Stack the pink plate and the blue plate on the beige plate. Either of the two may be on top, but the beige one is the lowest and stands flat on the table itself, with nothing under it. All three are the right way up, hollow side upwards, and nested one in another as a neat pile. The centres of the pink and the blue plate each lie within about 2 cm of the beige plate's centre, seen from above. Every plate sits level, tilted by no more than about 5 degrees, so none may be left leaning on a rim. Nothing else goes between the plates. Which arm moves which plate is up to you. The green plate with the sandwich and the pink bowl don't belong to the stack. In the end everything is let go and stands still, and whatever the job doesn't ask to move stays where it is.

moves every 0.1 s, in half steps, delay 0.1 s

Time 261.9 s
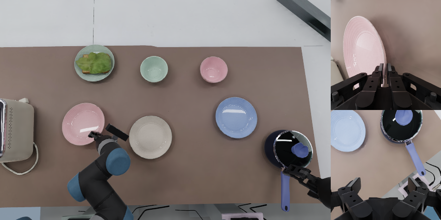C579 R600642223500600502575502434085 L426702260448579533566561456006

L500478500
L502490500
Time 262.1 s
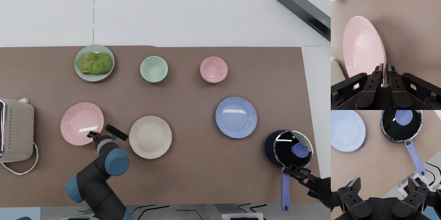C579 R600642223500600502575502434085 L426700260448579533566561456006

hold
hold
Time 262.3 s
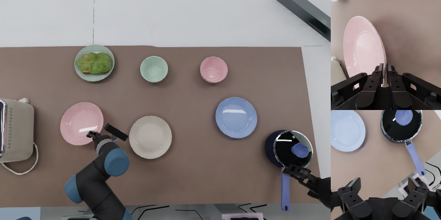C579 R600642223500600502575502434085 L426700260448579533566561456006

L518498500502504500494
L568496496502518500494
L636492486504538500494
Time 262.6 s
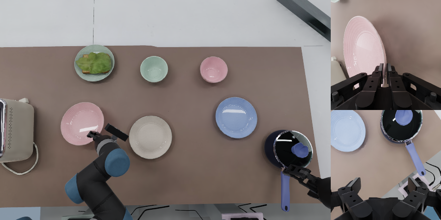C579 R600642223500600502575502434085 L428700260449579534565561456006

L694490467506556502494
L726488443508564504494
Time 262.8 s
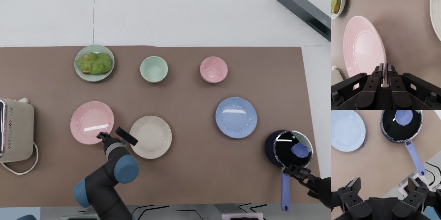C579 R600642223500600502575502434085 L441699259454578542559562448006

L732488419510566504494
L716490405508562502494
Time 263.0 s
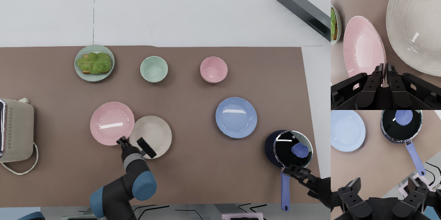C579 R600642223500600502575502434085 L462698254463577552547564439006

L674492409508552502494
L612496436504534502494
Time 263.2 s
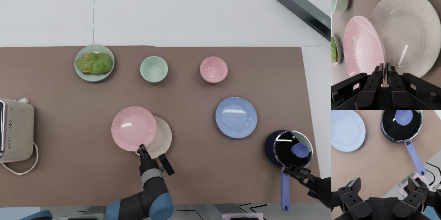C579 R600642223500600502575502434085 L481696245473575561534566433006

L550498470502516500494
L512500492
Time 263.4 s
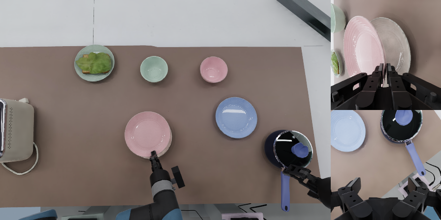C579 R600642223500600502575502434085 L490696239479574564527567431006

hold
hold
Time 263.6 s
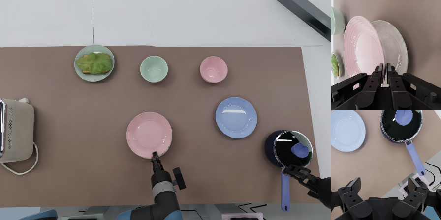C579 R600642223500600502575502434085 L491696239480574564527567431006

hold
L500508498
L500512498
L498516498
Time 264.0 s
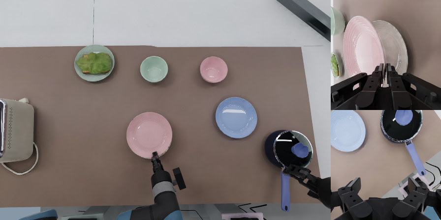C579 R600642223500600502575502434085 L491696239480574564527567431006

L498512498
L498514498
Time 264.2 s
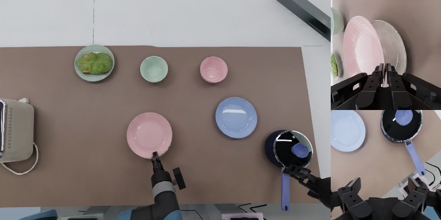C579 R600642223500600502575502434085 L491697239480574564527567431006

L500514498
L498514498
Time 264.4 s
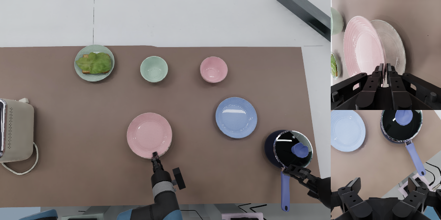C579 R600642223500600502575502434085 L491699239480574564527567431006

L498512498
L498512498
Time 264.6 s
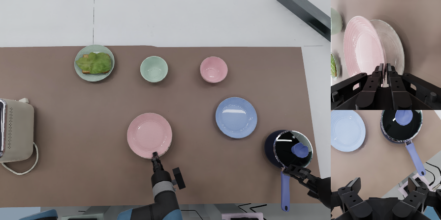C579 R600642223500600502575502434085 L491699239480574564527567431006

L500512500
L500510500
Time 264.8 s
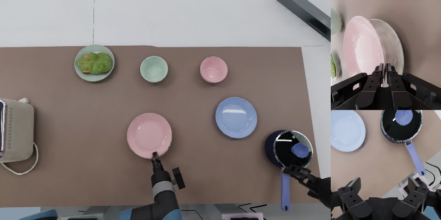C579 R600642223500600502575502434085 L491700239480574564527567431006

L498508500
L498508498
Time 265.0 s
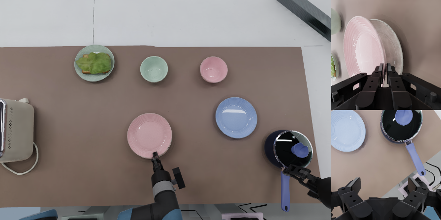C579 R600642223500600502575502434085 L491700239480574564527567431006

L498510498
L500510500
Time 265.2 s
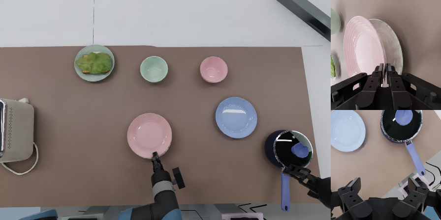C579 R600642223500600502575502434085 L491701239480574564527567431006

L500510500
L498508500
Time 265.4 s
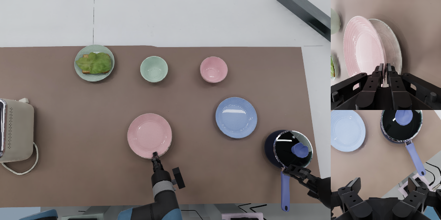C579 R600642223500600502575502434085 L491701239480574564527567431006

L498508500
L498508500
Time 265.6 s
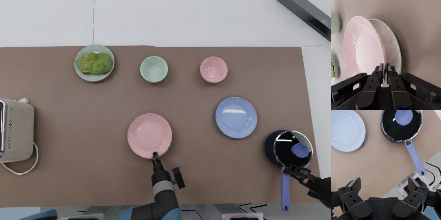C579 R600642223500600502575502434085 L491702239480574564527567431006

L500510500
L498510500
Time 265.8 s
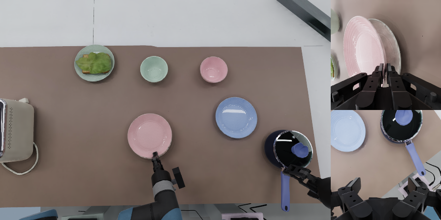C579 R600642223500600502575502434085 L491702239480574564527567431006

L498508500
L498504500
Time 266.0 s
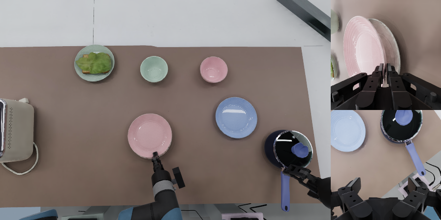C579 R600642223500600502575502434085 L491703239480574564527567431006

hold
hold
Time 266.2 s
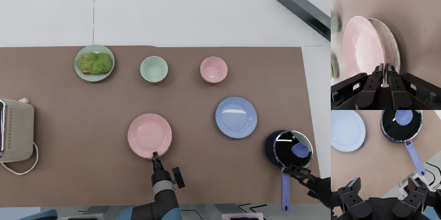C579 R600642223500600502575502434085 L491703239480574564527567431006

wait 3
L500504500486500494514
L500504500470500490512
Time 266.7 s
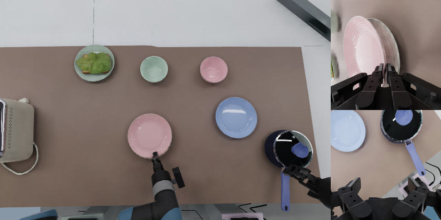C579 R600642223500600502575502434085 L491703239480575564527566430006

L500504500458500486512
L502500500458502484500
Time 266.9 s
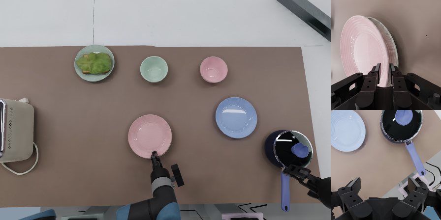C579 R600642223500600502575502434085 L491704238483582555529558424018

L502500500462502484500
L504498500464502484500
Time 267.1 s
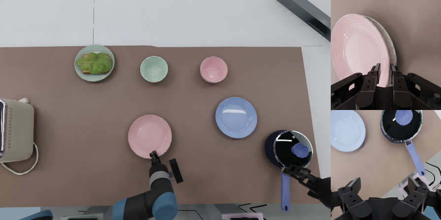C579 R600642223500600502575502434085 L490705238487589544531546417018

L504494498474500490500
L504490498482500492500
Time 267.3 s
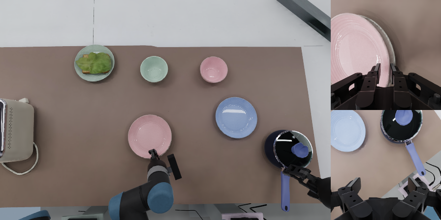C579 R600642223500600502575502434085 L491705238491594534532535412018

L504482496492500496500
L506474494494500496500
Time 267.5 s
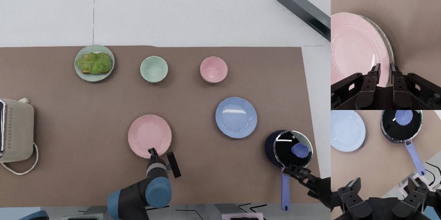C579 R600642223500600502575502434085 L491705238493596528533529410018

L508468492
L508468490
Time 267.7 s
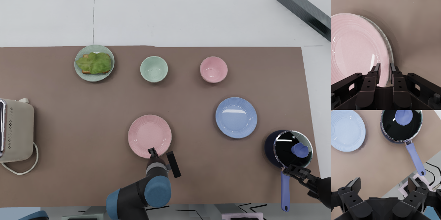C579 R600642223500600502575502434085 L491703237493596527533528410018

L508468488
L508468488
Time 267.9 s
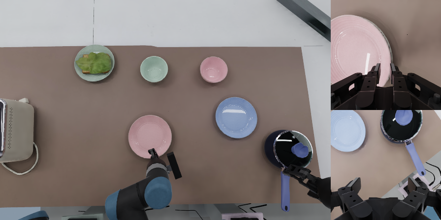C579 R600642223500600502575502434085 L491701236493596527533528410018

L508476492
L506486498
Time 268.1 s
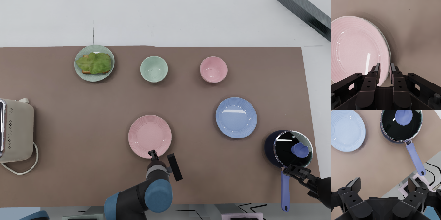C579 R600642223500600502575502434085 L492699235493596527533528410018

L504494500
L504494500
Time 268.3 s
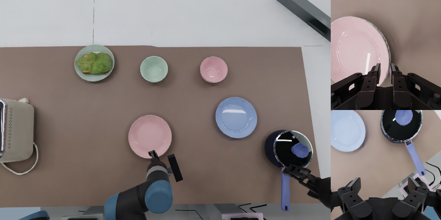C579 R600642223500600502575502434085 L492698235493596527533528410018

L504494500
L504494500
L502496500
hold
